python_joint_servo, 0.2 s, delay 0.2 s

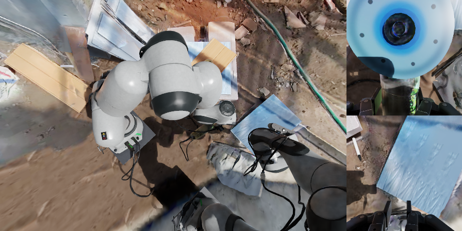R joints -20 29 24 -145 21 186 -44, 498 -258 219, 24 16 -96, 38 -92 -6, 28. L joints -35 32 -2 -138 12 172 -43, 371 -2 179, 4 -2 -100, -12 -99 1, 58. Camera 63 17 1199, 17 17 -97, 72 -69 0
right.servo_j([-0.356, 0.510, 0.423, -2.527, 0.370, 3.240, -0.762])
right.gripper.move(0.028)
left.servo_j([-0.613, 0.559, -0.038, -2.417, 0.217, 2.998, -0.745])
left.gripper.move(0.058)

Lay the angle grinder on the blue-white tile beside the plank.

left.servo_j([-0.394, -0.020, -0.128, -2.702, 0.031, 2.740, -0.426])
left.gripper.move(0.017)
